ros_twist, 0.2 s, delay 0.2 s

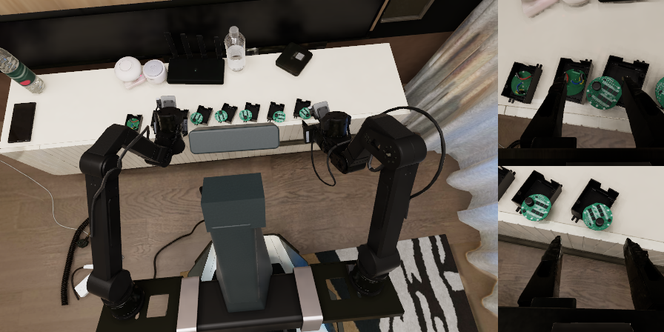R 422 -254 246, 79 15 -59, 18 -98 0, 54. L 502 219 223, 80 25 -54, 11 -96 -27, 54. Camera 33 -22 1073, 30 -1 -95, -9 -100 -1

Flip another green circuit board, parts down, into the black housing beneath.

right_twist: {linear: {x: 0.000, y: 0.000, z: 0.000}, angular: {x: 0.00, y: 0.00, z: 0.00}}
right_gripper: {position: 0.054}
left_twist: {linear: {x: -0.007, y: -0.006, z: 0.001}, angular: {x: 0.63, y: 0.35, z: -0.30}}
left_gripper: {position: 0.054}
